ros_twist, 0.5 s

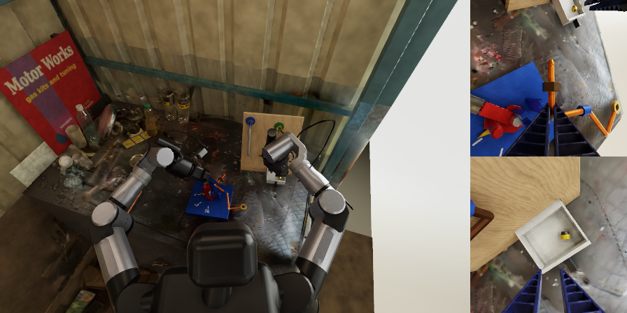R 540 -268 92, 31 -12 -94, -68 -72 -14, 23. L 479 4 135, 4 -73 -68, -56 -58 59, 7. Camera -115 -40 1040, 63 -4 -78, -6 -100 0

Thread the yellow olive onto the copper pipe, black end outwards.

right_twist: {linear: {x: 0.008, y: -0.042, z: -0.026}, angular: {x: -0.05, y: -0.01, z: -0.01}}
right_gripper: {position: 0.022}
left_twist: {linear: {x: 0.000, y: 0.000, z: 0.000}, angular: {x: 0.00, y: 0.00, z: 0.00}}
left_gripper: {position: 0.000}
